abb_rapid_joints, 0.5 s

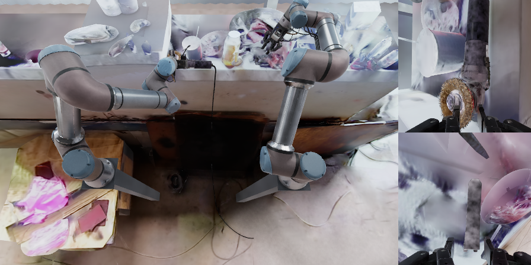R joints 79 -36 49 -87 -71 -131, 777 -431 64, -20 37 -91, -88 -47 0, 43. L joints 37 -61 108 -169 -56 -132, 632 135 118, 71 0 -71, -71 0 -71, 26. Camera -203 -17 1087, 37 0 -93, 1 -100 0
T_ROB_R: MoveAbsJ [78.8,-36.4,49.4,-86.9,-71.2,-131.5], vmax, fine, tool0;
T_ROB_R: g_MoveTo 43.5;
T_ROB_L: MoveAbsJ [37.1,-60.5,108.1,-168.7,-56.1,-132.4], vmax, fine, tool0;
T_ROB_L: g_MoveTo 26.2;

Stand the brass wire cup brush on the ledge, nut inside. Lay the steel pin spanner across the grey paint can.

T_ROB_R: MoveAbsJ [79.1,-37.1,52.9,-89.8,-71.1,-131.0], vmax, fine, tool0;
T_ROB_R: g_MoveTo 43.6;
T_ROB_L: MoveAbsJ [37.7,-59.4,107.4,-169.4,-56.4,-131.9], vmax, fine, tool0;
